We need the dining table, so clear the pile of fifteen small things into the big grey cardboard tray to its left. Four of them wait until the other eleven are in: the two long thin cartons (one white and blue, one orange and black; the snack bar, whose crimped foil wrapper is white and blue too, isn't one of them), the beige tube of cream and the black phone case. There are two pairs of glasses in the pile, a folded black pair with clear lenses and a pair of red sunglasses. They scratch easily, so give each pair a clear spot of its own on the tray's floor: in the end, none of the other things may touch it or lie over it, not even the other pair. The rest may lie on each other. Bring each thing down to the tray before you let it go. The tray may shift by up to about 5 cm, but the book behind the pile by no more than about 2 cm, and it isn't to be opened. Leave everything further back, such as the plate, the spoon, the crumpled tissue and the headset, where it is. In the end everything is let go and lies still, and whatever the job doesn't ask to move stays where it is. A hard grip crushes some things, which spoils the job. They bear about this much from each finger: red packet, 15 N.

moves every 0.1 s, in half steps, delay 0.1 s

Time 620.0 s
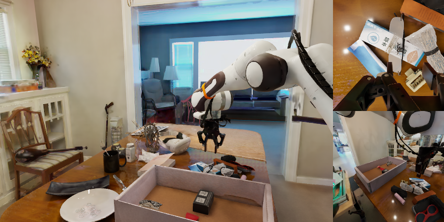C511 R559607516501600501589500455048e586502405

R498506504
hold
R496496498
R497496497
R499496497
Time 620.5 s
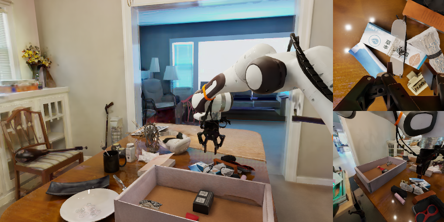C511 R559608517500600500589500455048e586503407

R502498496
R502498496
R503498497
R503498497
R503498497
R503498497
R503498497
R503498497
R502498496
R502498496
R502498496
R502498496
R502498496
R502500496
hold
R502502496
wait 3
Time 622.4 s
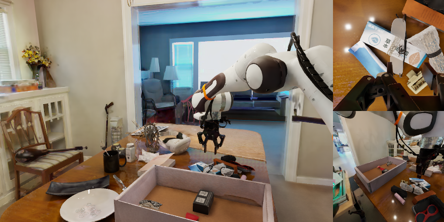C511 R559607516500600500589500455048e587503406

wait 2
R496516509
R495530515
R494554515
R493574516
R492566518
